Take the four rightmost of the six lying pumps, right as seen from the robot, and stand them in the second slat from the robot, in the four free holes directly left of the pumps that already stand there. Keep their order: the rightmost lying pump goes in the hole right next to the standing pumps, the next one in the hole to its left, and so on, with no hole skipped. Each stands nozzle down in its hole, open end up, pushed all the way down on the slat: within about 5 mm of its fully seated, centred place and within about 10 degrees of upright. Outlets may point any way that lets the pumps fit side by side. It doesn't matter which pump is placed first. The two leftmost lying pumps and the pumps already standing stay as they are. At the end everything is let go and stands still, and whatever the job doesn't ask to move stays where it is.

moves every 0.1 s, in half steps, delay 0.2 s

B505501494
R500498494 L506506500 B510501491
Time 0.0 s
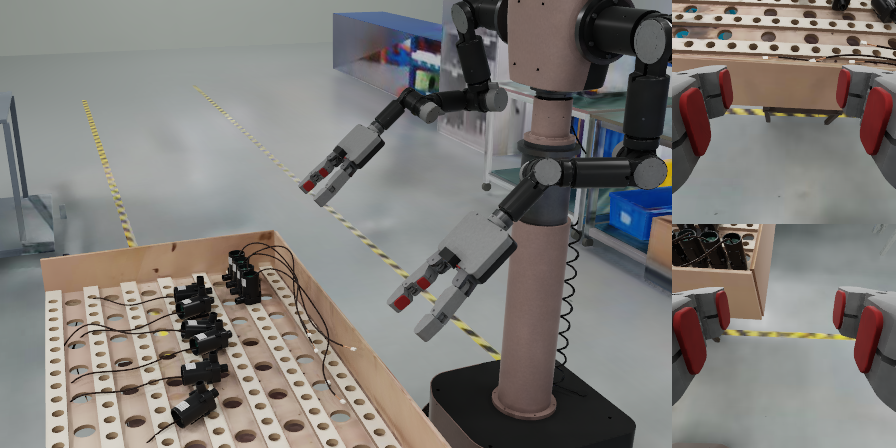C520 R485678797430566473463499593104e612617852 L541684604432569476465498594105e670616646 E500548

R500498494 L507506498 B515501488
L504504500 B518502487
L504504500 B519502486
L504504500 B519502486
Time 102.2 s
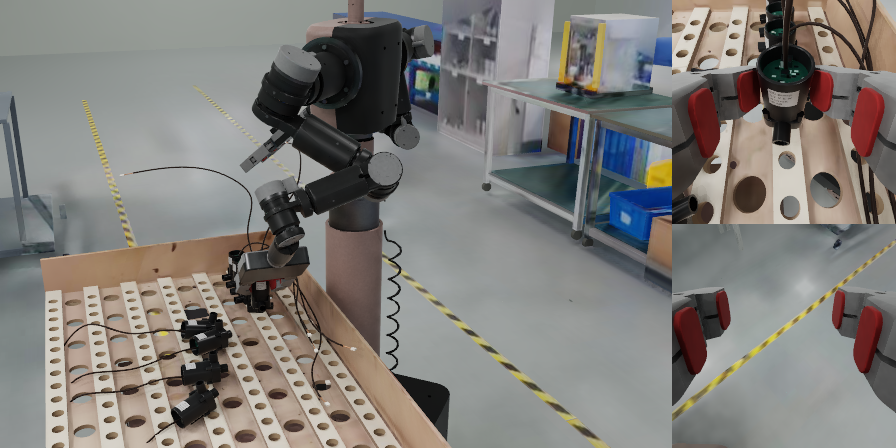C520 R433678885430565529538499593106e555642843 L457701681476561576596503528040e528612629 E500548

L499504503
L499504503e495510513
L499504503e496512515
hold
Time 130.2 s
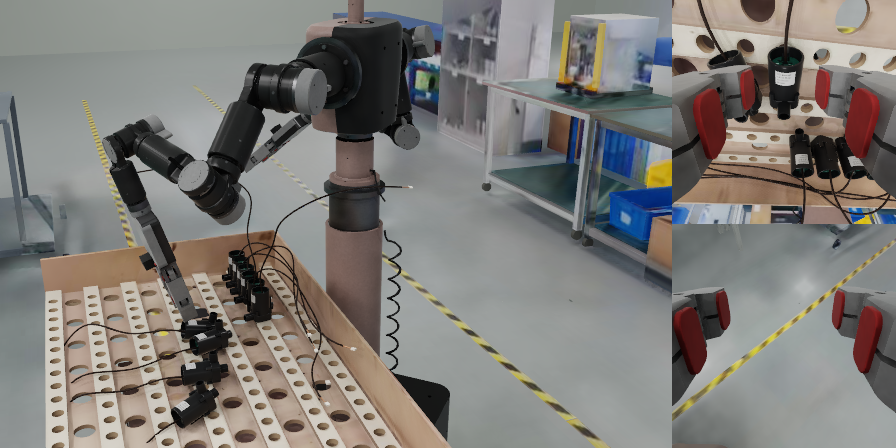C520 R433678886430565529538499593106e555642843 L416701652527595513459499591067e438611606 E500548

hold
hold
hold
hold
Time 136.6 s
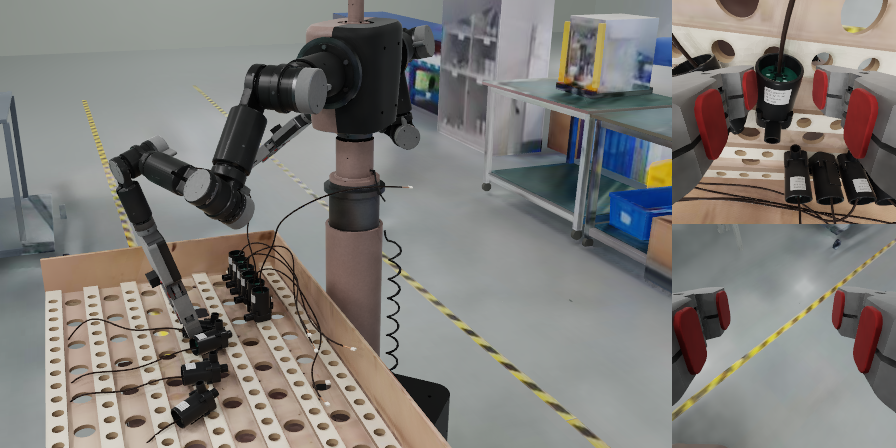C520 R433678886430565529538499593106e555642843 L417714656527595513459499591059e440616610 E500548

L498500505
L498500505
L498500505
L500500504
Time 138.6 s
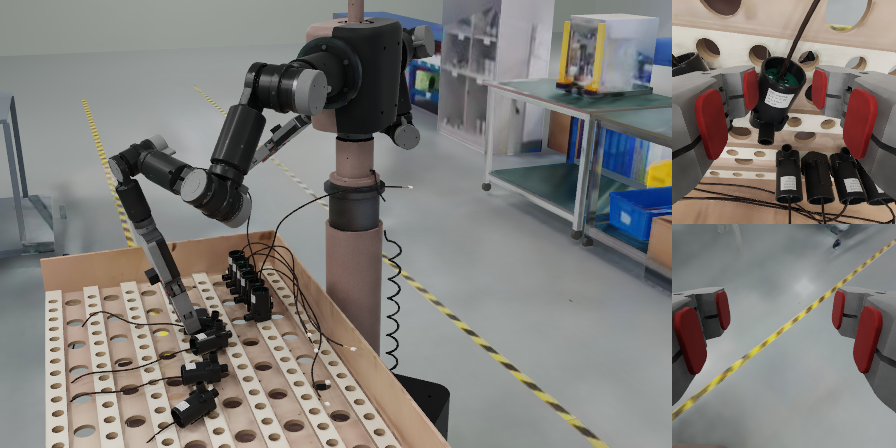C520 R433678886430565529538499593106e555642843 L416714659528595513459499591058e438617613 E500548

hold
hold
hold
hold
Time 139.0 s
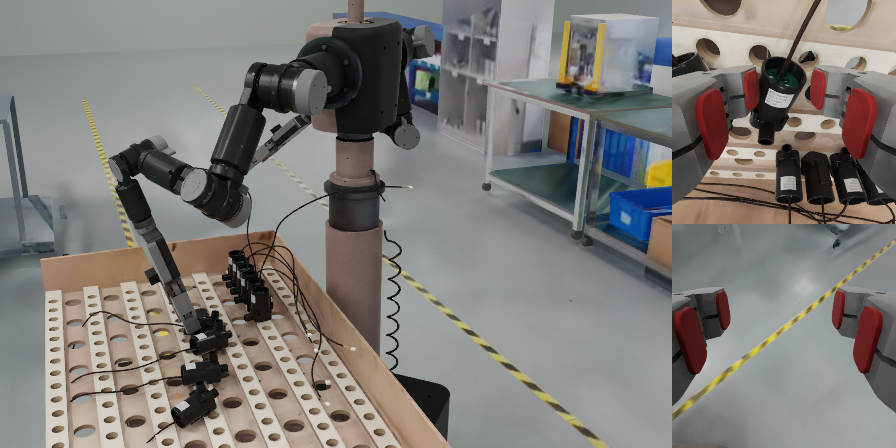C520 R433678886430565529538499593106e555642843 L416714659527595513459499591059e438617613 E500548

hold
hold
hold
hold
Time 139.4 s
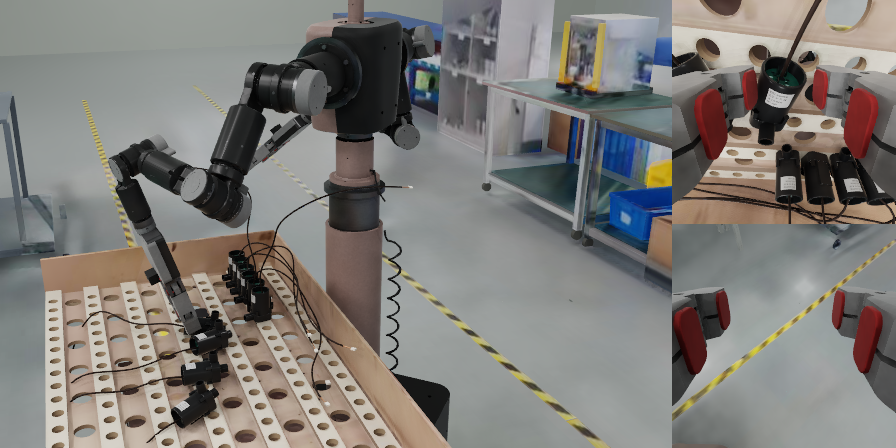C520 R433678886430565529538499593106e555642843 L416714659527595513459499591061e438617613 E500548

hold
hold
hold
hold
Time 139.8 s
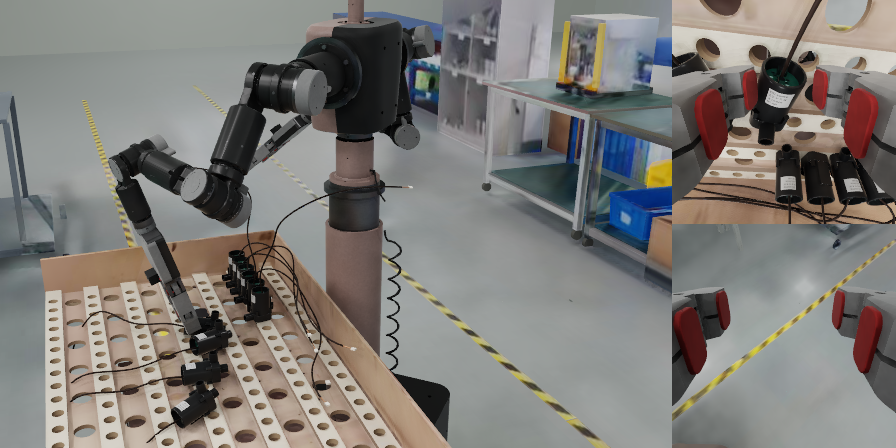C520 R433678886430565529538499593106e555642843 L416714659527595513459499591059e438617613 E500548

hold
hold
hold
hold
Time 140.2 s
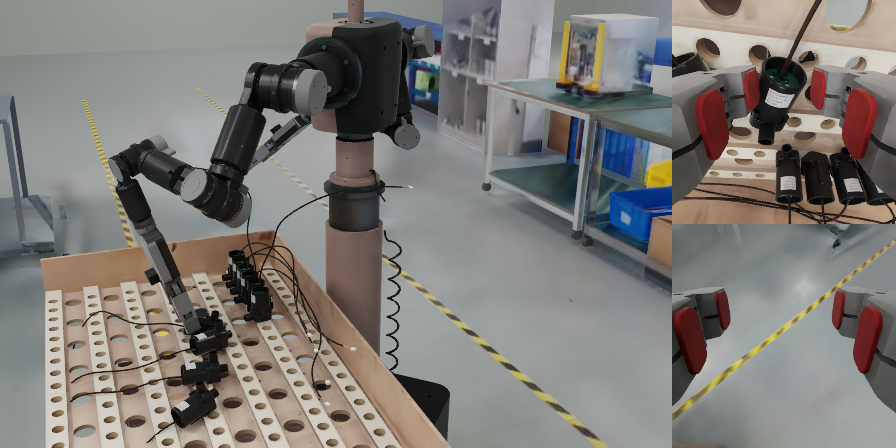C520 R433678886430565529538499593106e555642843 L416714659527595513459499591058e438617613 E500548

hold
hold
hold
hold
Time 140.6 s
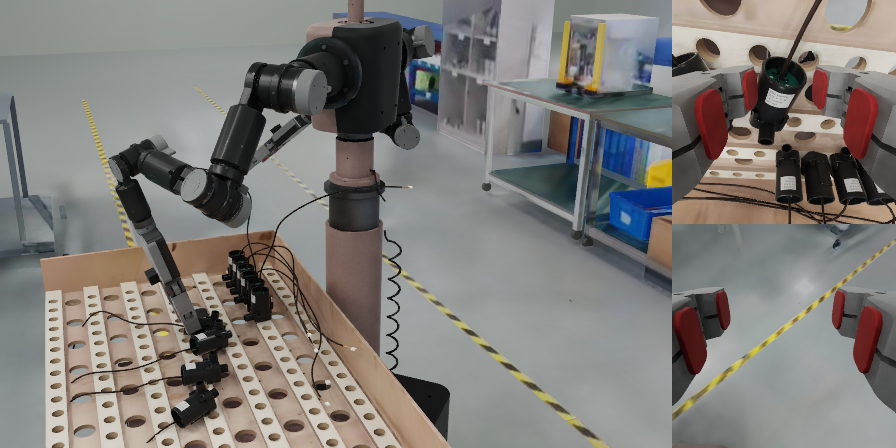C520 R433678886430565529538499593106e555642843 L416714660527595513459499591060e438617613 E500548

hold
hold
hold
hold
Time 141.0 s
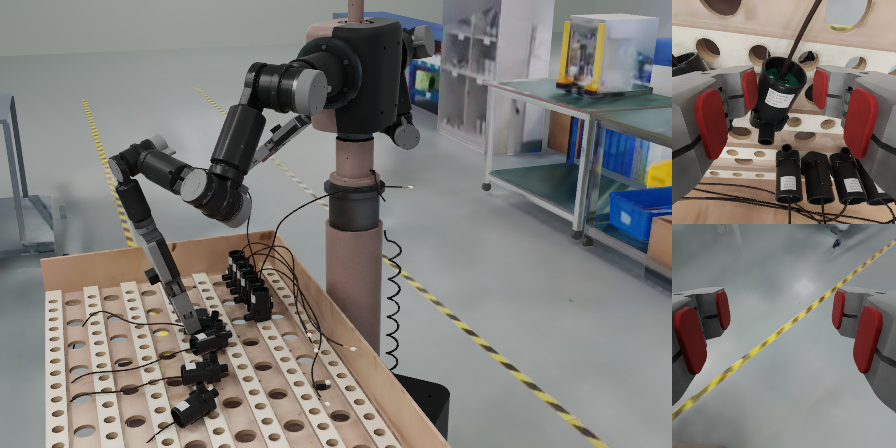C520 R433678886430565529538499593106e555642843 L416714659527595513459499591059e438617613 E500548

hold
hold
hold
hold
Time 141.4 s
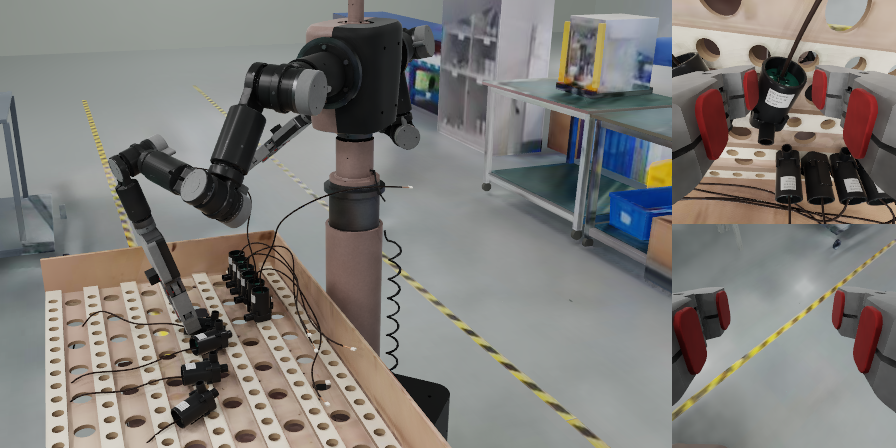C520 R433678886430565529538499593106e555642843 L416714659527595513459499591058e438617613 E500548

hold
hold
hold
hold
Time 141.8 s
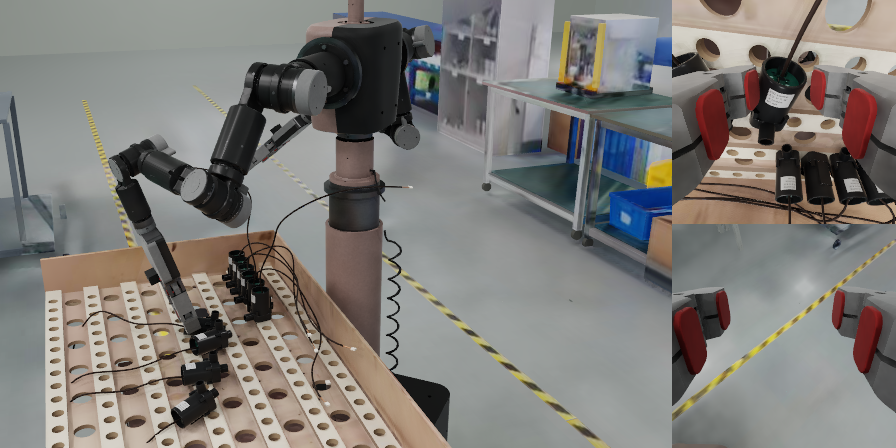C520 R433678886430565529538499593106e555642843 L416714660527595513459499591059e438617613 E500548

hold
hold
hold
hold
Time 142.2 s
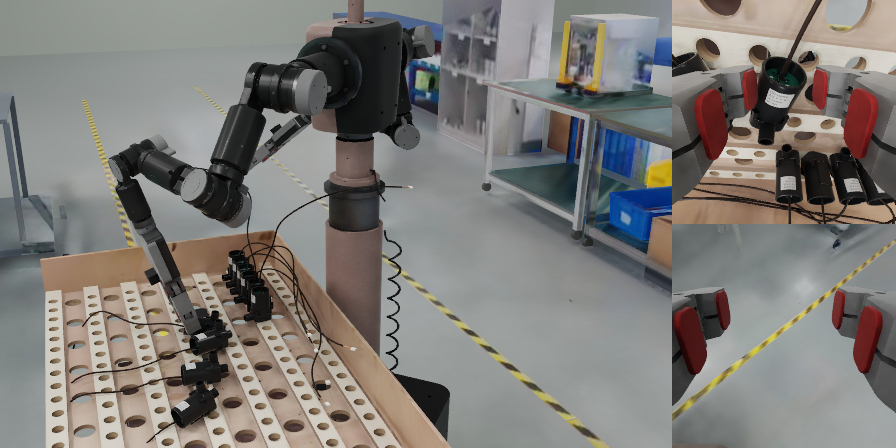C520 R433678886430565529538499593106e555642843 L416714660527595513459499591061e438617613 E500548

hold
hold
hold
hold
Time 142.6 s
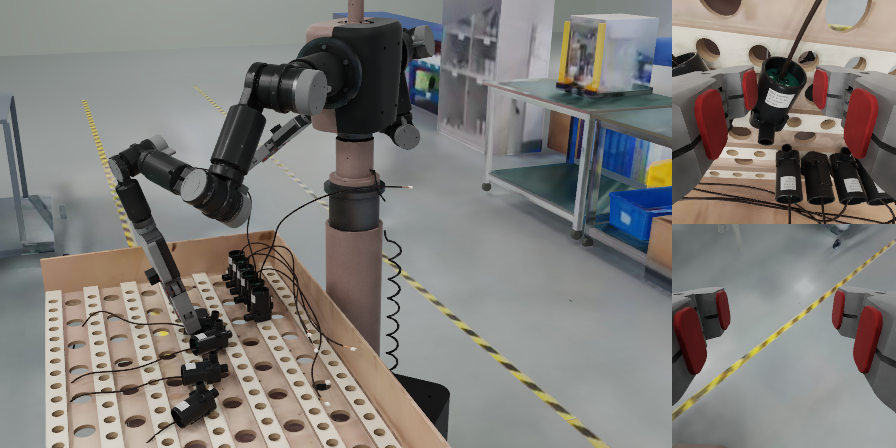C520 R433678886430565529538499593106e555642843 L416714660527595513459499591059e438617613 E500548

hold
hold
hold
hold
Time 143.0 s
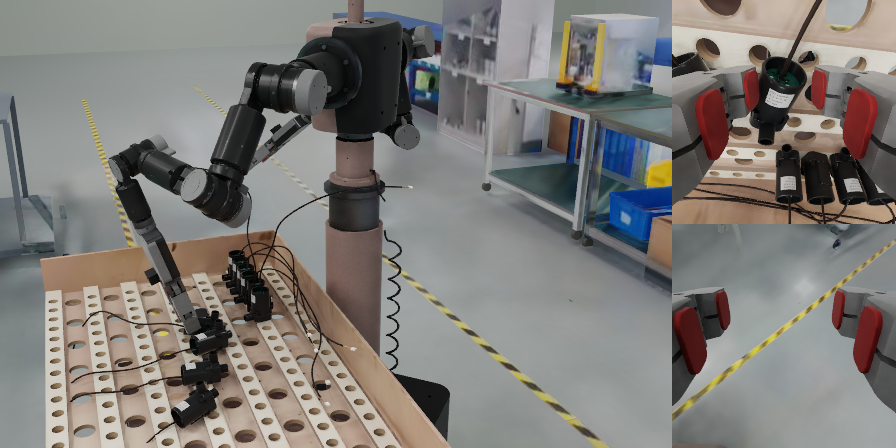C520 R433678886430565529538499593106e555642843 L416714659527595513459499591058e438617613 E500548

hold
hold
hold
hold
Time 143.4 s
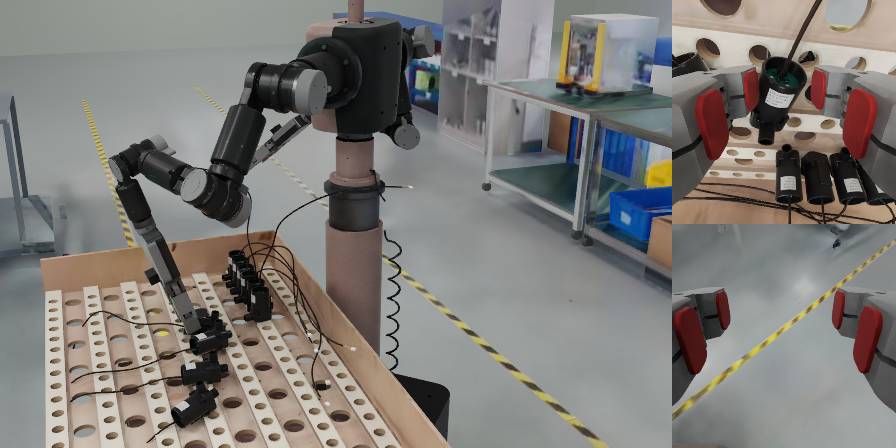C520 R433678886430565529538499593106e555642843 L416714660527595513459499591059e438617613 E500548

hold
hold
hold
hold
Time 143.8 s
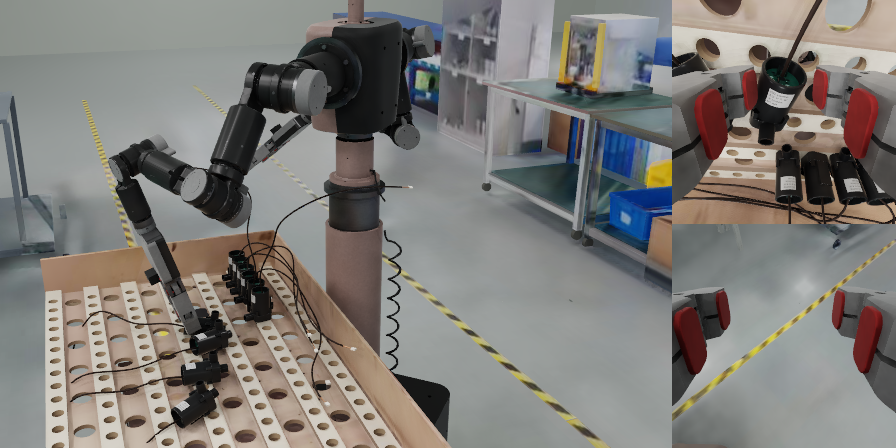C520 R433678886430565529538499593106e555642843 L416714660527595513459499591060e438617613 E500548

L504502500497512499512
L509504501496524500507
L508502503496520502500
L507502501496520502500
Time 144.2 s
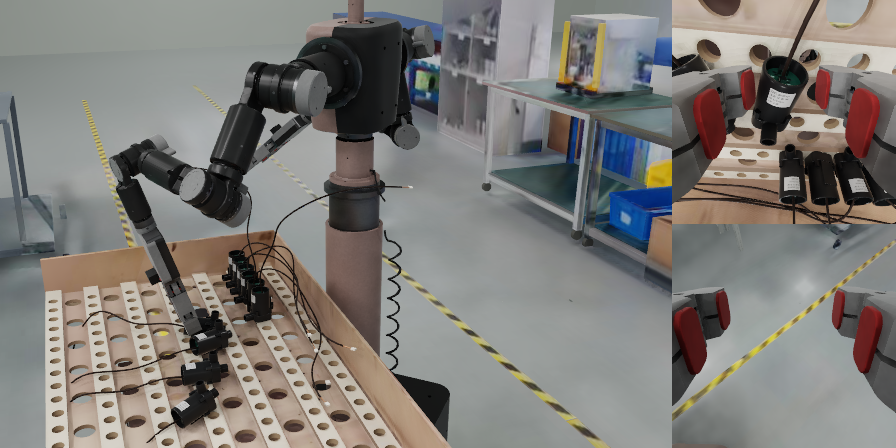C520 R433678886430565529538499593106e555642843 L417714659528595510464501593067e437617614 E500548

L509504501496522500500
L509504501497520499500
L505504502500512500500
L504506500
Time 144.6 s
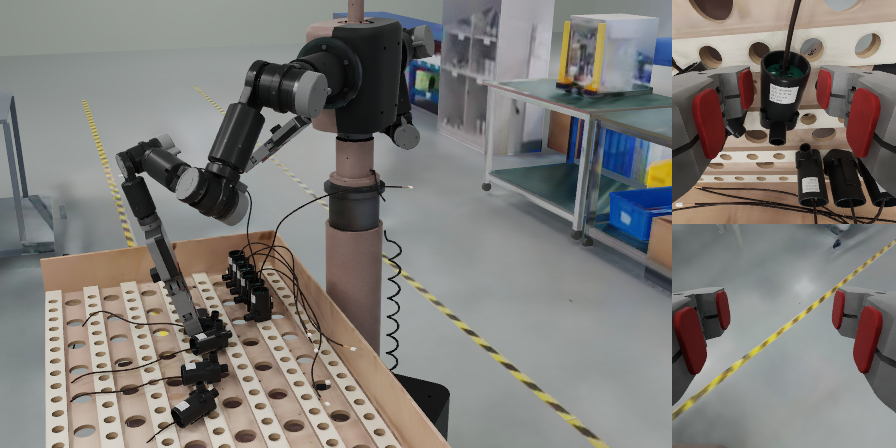C520 R433678886430565529538499593106e555642843 L419715660529596503479503598068e434617617 E500548

L504506500
L503504501498502501500
L503504501
L503504501
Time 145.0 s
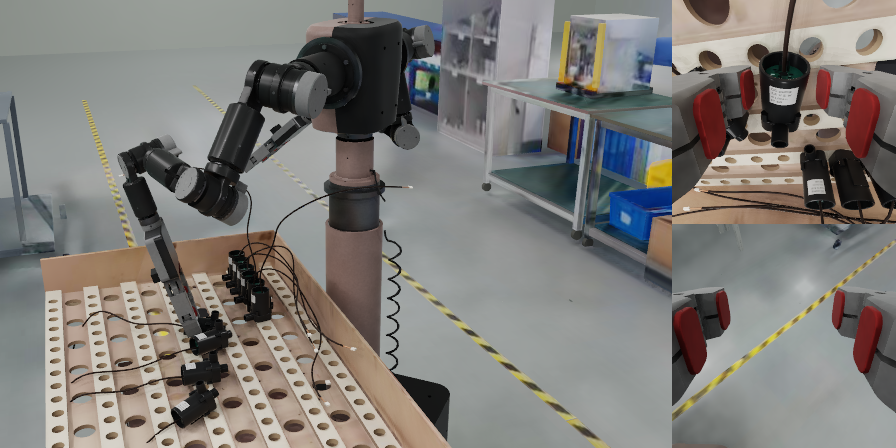C520 R433678886430565529538499593106e555642843 L419716660529596502482503598066e434617617 E500548

L503504501
L504504498500502500500
L504504498
L502504499
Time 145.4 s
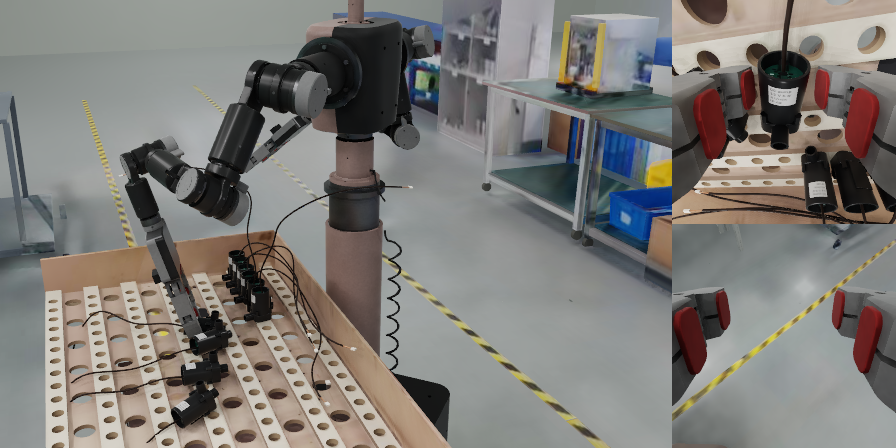C520 R433678886430565529538499593106e555642843 L419717660528596501483504598067e434618618 E500548

L503504501
L503504501500502500500
L503504501
L502504499
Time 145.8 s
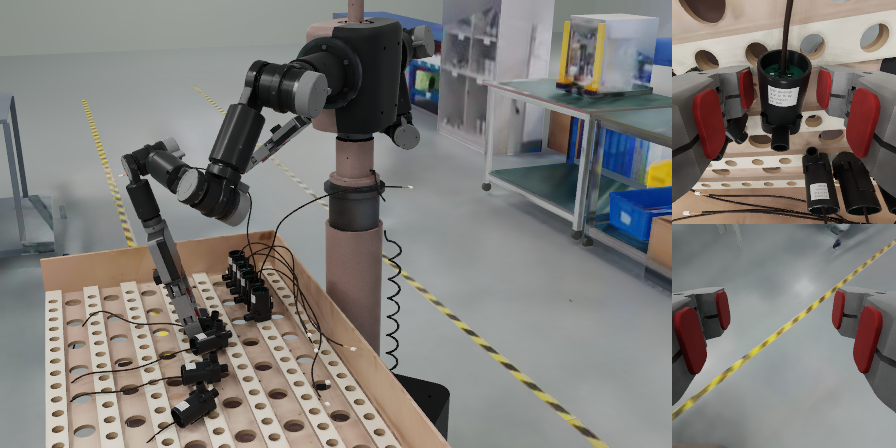C520 R433678886430565529538499593106e555642843 L420718660528596501484504599067e434618618 E500548

L502504499
hold
hold
L507502497
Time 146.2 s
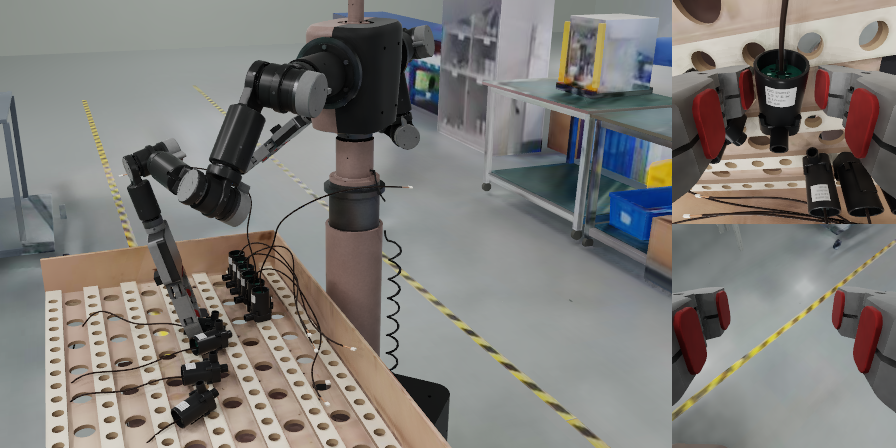C520 R433678886430565529538499593106e555642843 L420718660528596501485503599067e435618618 E500548

hold
hold
hold
hold
